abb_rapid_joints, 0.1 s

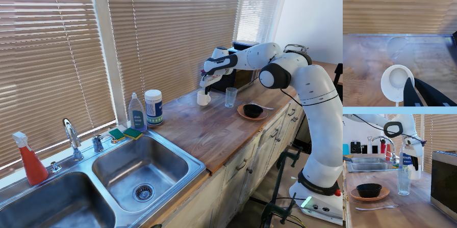R joints -15 36 -18 -80 19 128 18, 688 -360 305, 23 -5 -97, -20 -98 1, 6. Camera 200 789 878, 49 -70 -52, -82 -57 -1
MoveAbsJ [-15.0,35.7,-18.2,-80.0,19.3,127.7,17.8], vmax, fine, tool0;
g_MoveTo 6.2;

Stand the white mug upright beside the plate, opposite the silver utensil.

MoveAbsJ [-15.1,36.2,-18.1,-79.2,19.4,127.5,17.9], vmax, fine, tool0;
g_MoveTo 0.0;
